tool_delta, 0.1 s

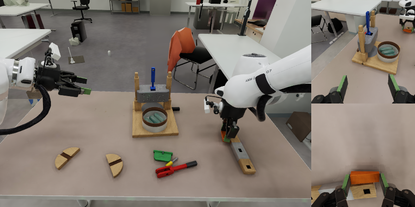R 312 538 497, -2 100 -8, 16 8 98, 58. L -244 343 548, 79 44 42, 47 0 -88, 81. Camera 563, 2 61 79, 100 -3 0

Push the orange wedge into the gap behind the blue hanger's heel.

R499496473500499500460 L500500500500500500501
